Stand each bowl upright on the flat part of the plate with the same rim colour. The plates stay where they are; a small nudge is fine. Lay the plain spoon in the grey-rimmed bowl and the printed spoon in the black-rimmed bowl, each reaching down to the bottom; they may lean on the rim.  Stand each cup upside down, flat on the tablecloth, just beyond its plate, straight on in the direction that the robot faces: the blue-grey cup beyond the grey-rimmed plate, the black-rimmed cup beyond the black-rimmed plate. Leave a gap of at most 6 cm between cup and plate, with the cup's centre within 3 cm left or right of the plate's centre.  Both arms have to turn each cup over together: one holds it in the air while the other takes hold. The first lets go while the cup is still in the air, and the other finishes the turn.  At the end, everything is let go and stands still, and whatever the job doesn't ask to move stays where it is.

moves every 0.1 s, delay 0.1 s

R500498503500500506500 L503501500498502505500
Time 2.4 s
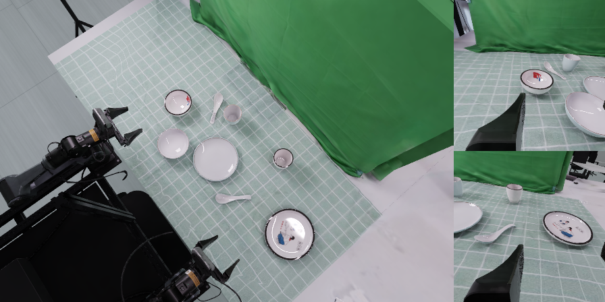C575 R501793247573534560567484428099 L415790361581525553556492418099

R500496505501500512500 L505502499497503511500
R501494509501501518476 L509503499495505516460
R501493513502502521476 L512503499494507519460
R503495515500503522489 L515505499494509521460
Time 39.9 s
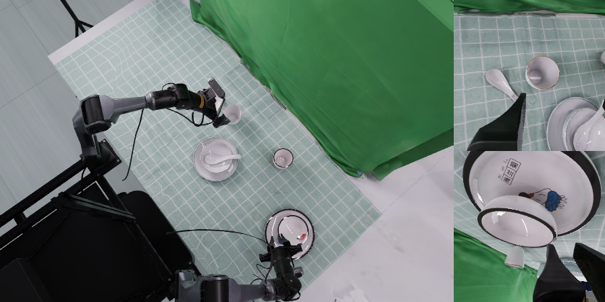C575 R545809257499577564406520474027 L496791367553584512550480416097

R499495498 L540505485508498494500
R499495499 L540505484509499493500
R499495499 L539504483509500493500
R499495498 L539504481510501492500
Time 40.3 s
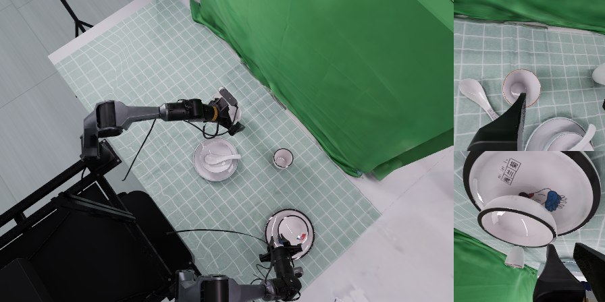C575 R545809257499577564406520474027 L509793361558579519556478420097

R499495498 L539503481511502492500
R499495499 L538503479512503491500
R499495499 L538503478513505491500
R499495499 L537503477514506491500
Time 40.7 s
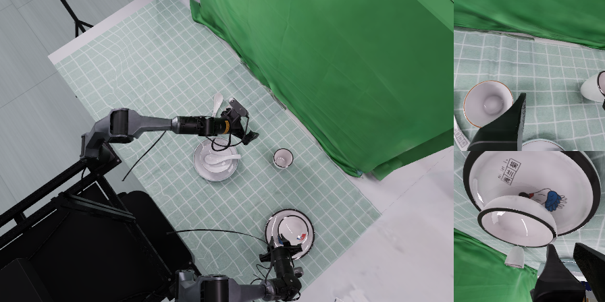C575 R545809257499577564405520474027 L521795355565572525557475422097

R499495499 L537503475515507491500
R499495499 L535503474516509491500
R499495499 L535503472517511491500
R499497499 L533503470518513491500
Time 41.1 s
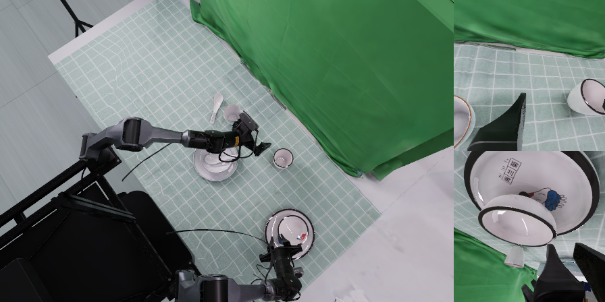C575 R545809256499577563406520474027 L533798346573561530553476419097

L530503470519513492500
L521502478516511495500
L516501480516511497500
L514501482516511498500
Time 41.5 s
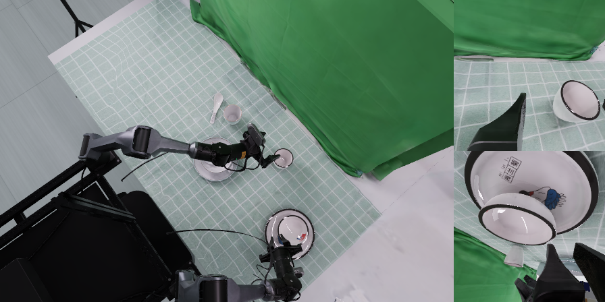C575 R545808256498577563406520473027 L542800338581551529544480412097

L513501482517511498500
L511501483516510498500
L508501487514509499500
L507500489513508499500
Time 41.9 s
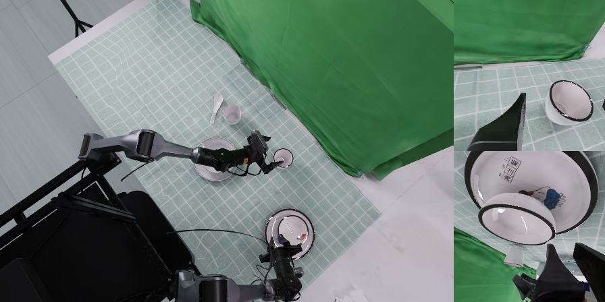C575 R545808256498577563406520473027 L545801333585546527537486408097

L506500490513507500500
L506500489513507500500
L505501488513508501500
L505501488514508501500
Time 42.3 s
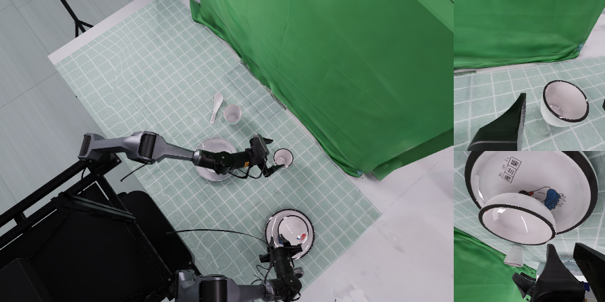C575 R545808256498577563406520473027 L547802331586543526534489407097

L504500491513507501500
L503499493512506501500
L502498495511505501500
L502498496511505501500
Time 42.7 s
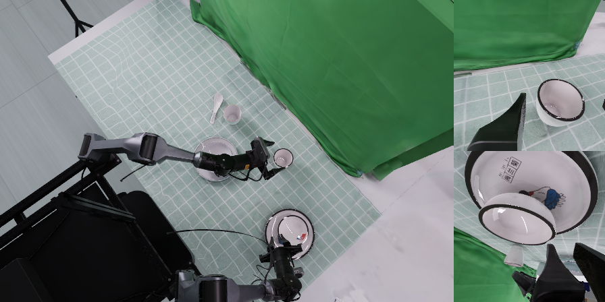C575 R545808256498577563406520473027 L548803329587542525532491406097

L502498497511505501500
L501498497510505501500
L501498497510505501500
L501499497510504501500
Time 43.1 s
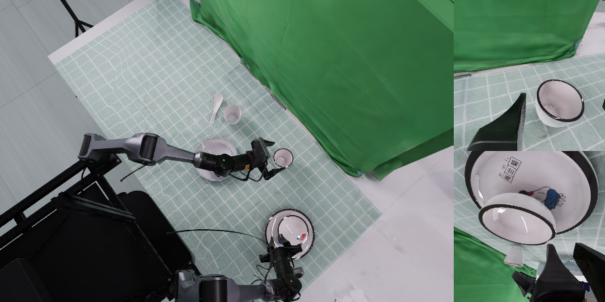C575 R545808256498577563406520473027 L548802329587542525531491405097

L501499498510504501500
L501499498510504501500
L500500498510504502500
L500500498509504502500
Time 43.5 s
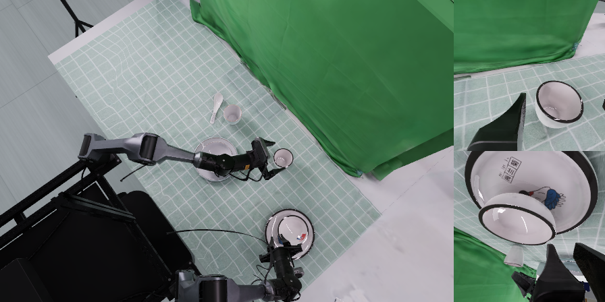C575 R545808256498577563406520473027 L548802329588541525531492405097

L500501498509504502500
L500500498509504502500
L500500497509504502500
L504508497509504502500
L508515497509504502500
R500494509501501502500 L512522497509504502500
R499487518502502503500 L514526498509505502500
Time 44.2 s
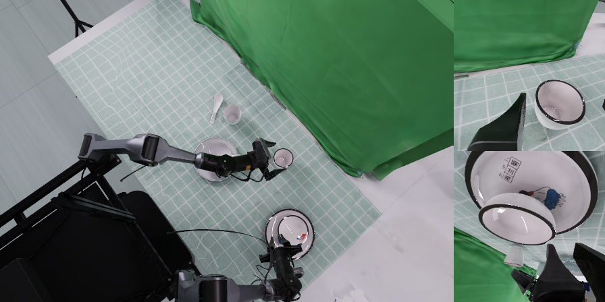C575 R545808256498577563406520474027 L550805328588541525531492405097

R496481528504502505540 L514523500509504502500
R493477535505502507540 L514521502509504502500
R492474538506502508540 L511516504509504502500
R491473539507503508536 L509512505510503502500
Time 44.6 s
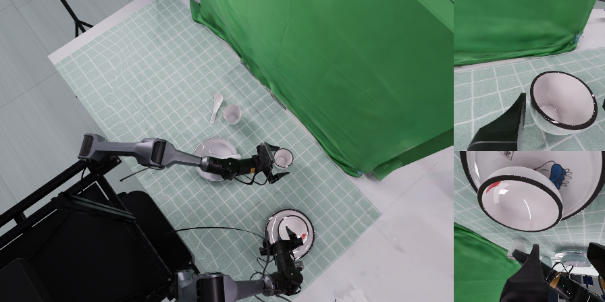C575 R544802263496576565404516476069 L554813327588541523529491405097

R490472539507503508523 L505507506510503502460
R489472538507503508508 L502503505510503502460
R488472538507503509500 L500502505509502502460
R487472538507503509500 L500501504509502502460
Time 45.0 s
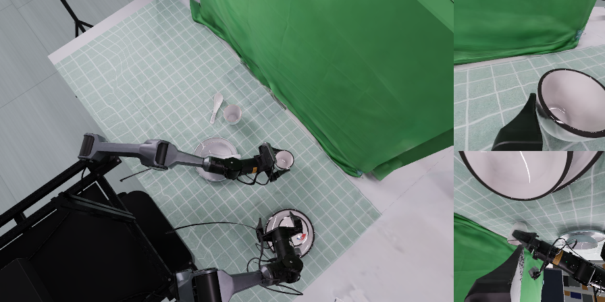C575 R542794275492571570402509480098 L556815327588541522528492404075

R487472538506504509500 L500501503509502502460
R487472538506504509500 L500502503509502502460
R487472538507504509500 L500493504509502502490
R487471538507504509500 L499484504509502502490
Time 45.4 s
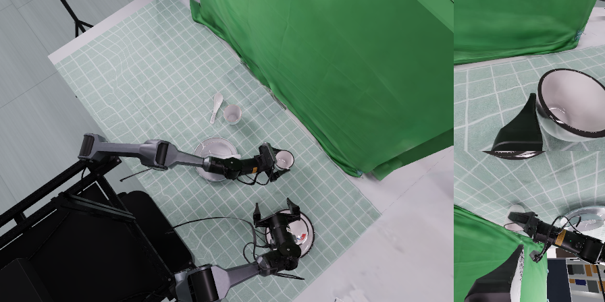C575 R538785286489567573401501484098 L556815327588541522528492404075

R487471537507504509500 L499472504510502502490
R486471537507504509500 L499461504509502501490
R487471537508505509500 L499457507504501500490
R487472538508506509500 L498456508498499499490
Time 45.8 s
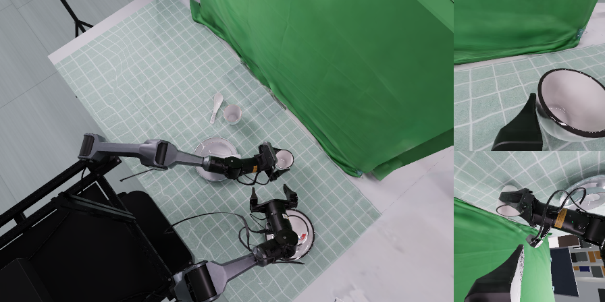C575 R534777297487562578401493488098 L555813328587544523529492405075

R490472538508507509500 L497462510492498499490
R491472539508508509500 L495470513489498501490
R493476534508507508500 L494475514487499502490
R495480530507507507500 L492478514486499503490
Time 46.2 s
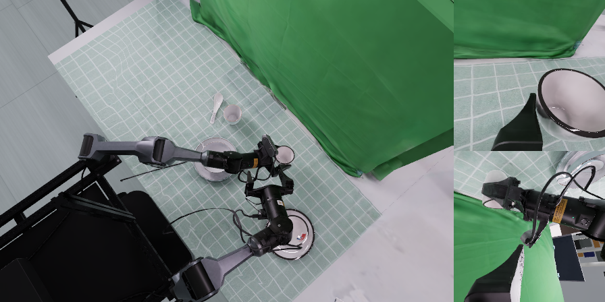C575 R530768308486555582401485493098 L554806329586548518534474410075

R498488520505505504500 L490481512486501504490
R500494512503503503500 L489482510486502504490
R501498507502502502500 L487482508486503504490
R501498506 L487481507486503503490
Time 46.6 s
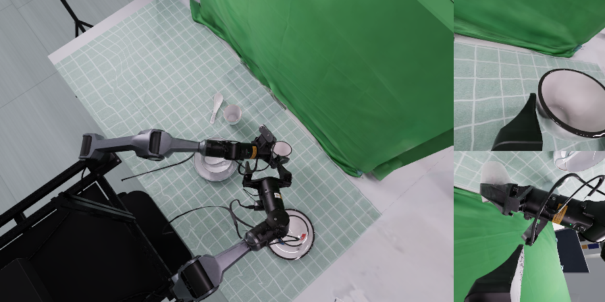C575 R529765313487551585402481497098 L551803333582556509540454421075

R501499506 L486479505486504502490
R501499505 L485477504485505501490
R501500505 L483475502485506500490
R501500505 L483473500485507499490
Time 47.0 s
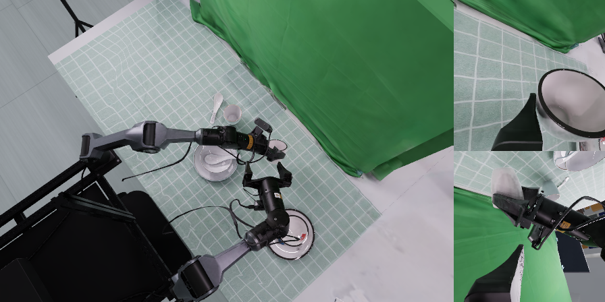C575 R529765313487551585402481497098 L546800334579561494544437436075

R500499505 L482470498485507497490
R500499505 L481468496485507496490
R501500505 L480466494486507494490
R501500505 L480465493487507493490
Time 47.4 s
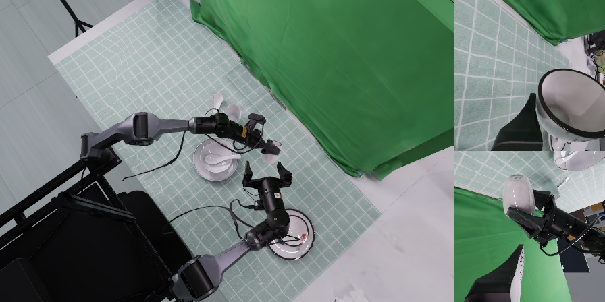C575 R529765313487551585402481497098 L541795333579558480544424453075

R500499505 L480463492489507491490
R500499505 L481463492491507489490
R501500505 L486470494497506490490
R501500505 L489472495499505490490
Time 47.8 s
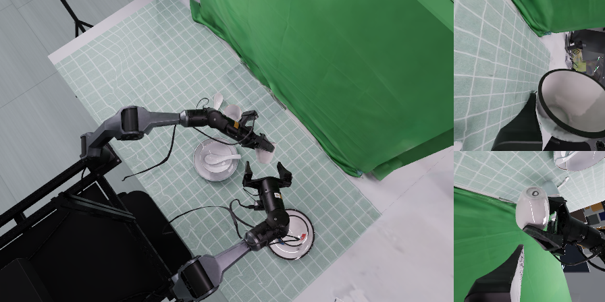C575 R529765313487551585402481497098 L535786331581548466539413471075

R501499505 L490475495500504491490
R500499505 L490476496501504491490
R500500505 L491477497502504491490
R501500505 L492479498503504492490
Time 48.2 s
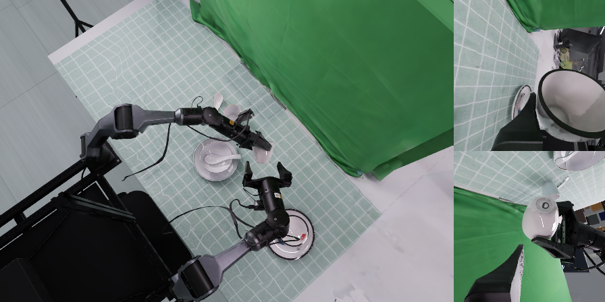C575 R529765313487551585402481497098 L532779329584538462533408481075

R501500505 L494484498505504493490
R500500505 L494485498504503494490
R500500505 L494484498504503494490
R501500505 L494483498503503493490
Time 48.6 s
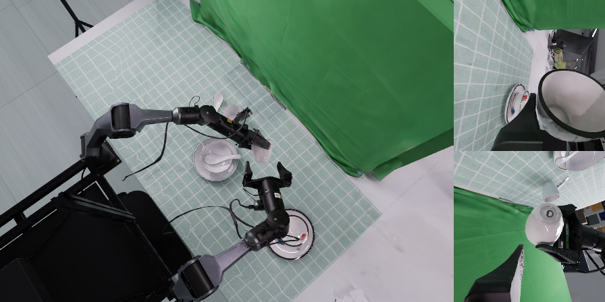C575 R529765313487551585402481497098 L531776329586534461531406486075

R501500505 L494481499502503493490
R500500505 L495484498504503494490
R500500505 L496487497506504494490
R501500505 L496490496507504495490
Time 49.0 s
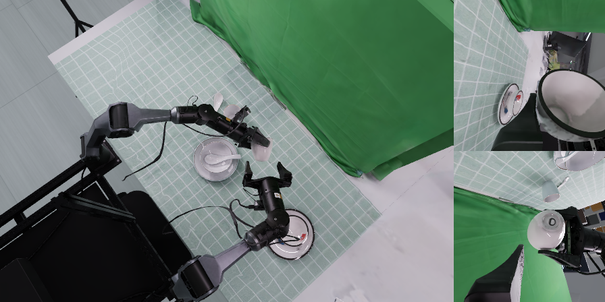C575 R529765313487551585402481497098 L531774330587530462529405491075

R501500505 L496491496507504495490
R500500505 L496491496508504495490
R500500505 L496491497508504495490
R501500505 L496490497508504495490
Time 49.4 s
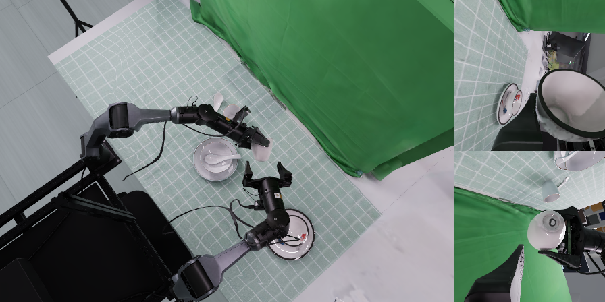C575 R529765313487551585402481497098 L531774330587530461529405492075

R501500505 L496490497508504495490
R500500505 L496490497508504495490
R500500505 L496491497508504495490
R501500505 L496491497508504495490
R501500505 L496491496508505495490
R500500505 L496491497508505495490
R500500505 L496490497508504495490
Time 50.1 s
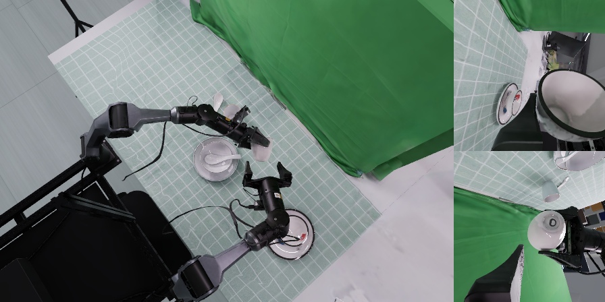C575 R529765313487551585402481497098 L531773330587530461529405492075

R506504511500501502500 L496490496508504495490
R511508518500500503500 L496491496508505495490
R508513526499500504500 L496491497508504495490
R502518528498499505500 L496491496508504495490
R498515523498500504500 L496491496508505495490
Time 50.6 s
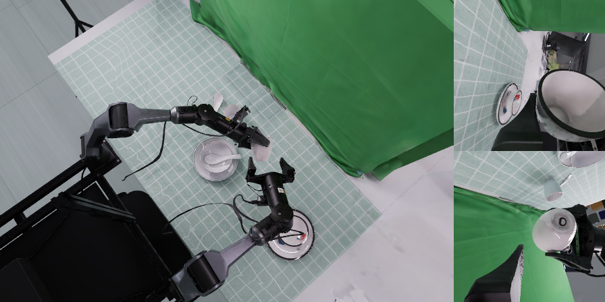C575 R531766318486551585402479497098 L531773330587530461529405492075

R498514520 L496491497508505495490
R499512518 L497490497508504495490
R499511517 L496490496508505495490
R499510515 L496490496508505495490
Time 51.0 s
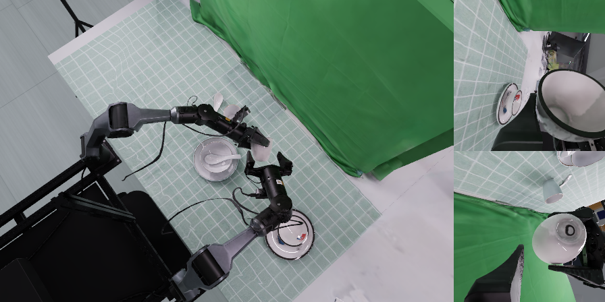C575 R530770324484552584403476496098 L531774330587530461529405492075

R500509513 L496490496508505495490
R500508513 L496490496508504495490
R500508512 L496490496508504495490
R499508513 L497492497508504496490
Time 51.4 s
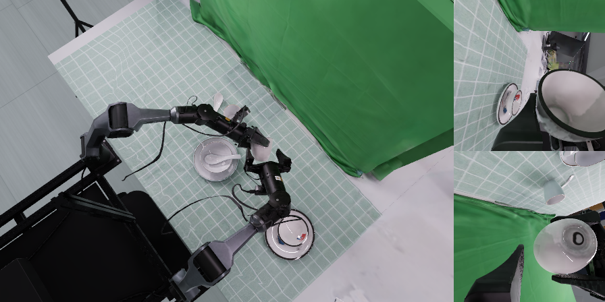C575 R530772326484553583403477496098 L531773330587530461528405491075

R499506511 L497494497507504497490
R500505509500501501460 L498495497507504497490
R500503507500501501460 L498494497506504497490
R500503506501501501460 L498494497506503496490
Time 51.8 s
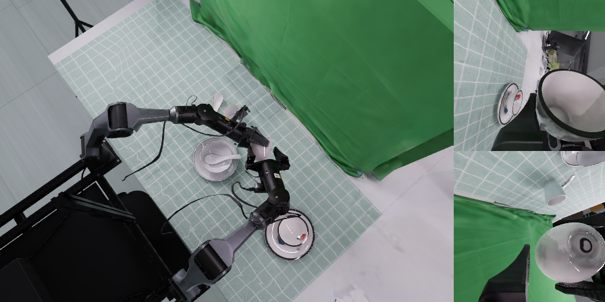C575 R529773328484553583403477496076 L530773330587530461528405490075

R502504506501501501460 L498493496505503496490
R502504505500501501460 L498493497506503496490
R502504505500501501460 L498494497506503496490
R502504505 L498494497505503497490
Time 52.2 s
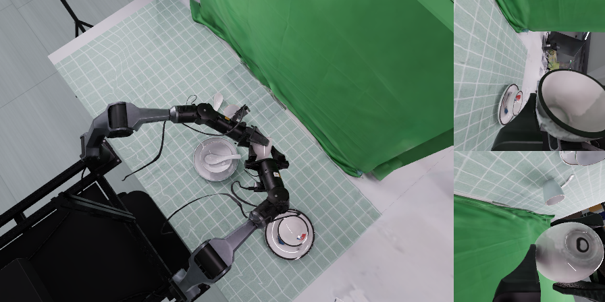C575 R529773329483553583403477495069 L531773330587530462528405490075

R502504504 L498494496505503497490
R502504504 L498494496505503497490
R502504504 L498494496505503497490
R502504504 L498494496505503497490
R502504504 L498494496505503497490
R502504504 L498494496505503497490
R501504503 L498494496505503497490
R501504502 L498494495505503497490
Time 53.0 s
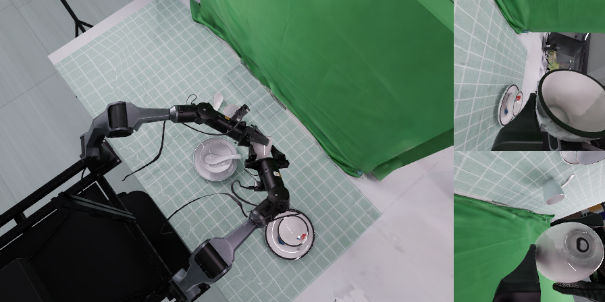C575 R529773330483553583403477495069 L531773331588530462528405490075

R501504502 L498495495504503497490
R501504501 L498495495504503497490
R501504501 L498495495504503497490
R501504501 L498495494504503498490
